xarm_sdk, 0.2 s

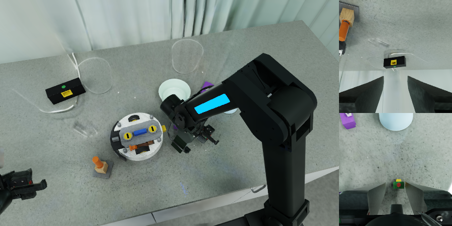R 340 -193 32, 26 -43 -86, -87 -49 -1, 35. L 249 302 213, 71 -6 -71, 9 100 0, 36. Camera 28 15 713, 50 -15 -85, -26 -96 1
right.set_servo_cartesian([340.4, -192.5, 31.8, -179.0, -30.2, -61.2])
right.set_gripper_position(353)
left.set_servo_cartesian([249.3, 301.8, 213.1, 179.8, 45.1, 174.6])
left.set_gripper_position(366)

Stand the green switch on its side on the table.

right.set_servo_cartesian([337.8, -194.6, 17.6, -179.7, -30.2, -60.9])
right.set_gripper_position(366)
left.set_servo_cartesian([249.3, 301.7, 213.1, 179.8, 45.2, 174.5])
left.set_gripper_position(373)
